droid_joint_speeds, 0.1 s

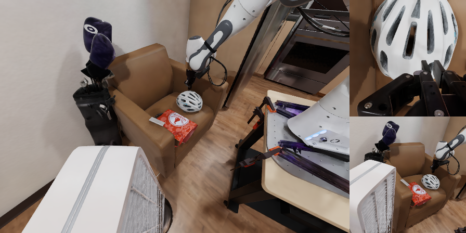R joints -14 54 -1 -94 -4 149 -1, 646 -184 -11, 0 -5 -100, 17 98 -5, 12. Camera 390 549 534, 31 -57 -76, -88 -47 0

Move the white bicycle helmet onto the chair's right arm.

[-0.01, 0.07, 0.00, 0.04, 0.01, -0.02, 0.00, 0.61]
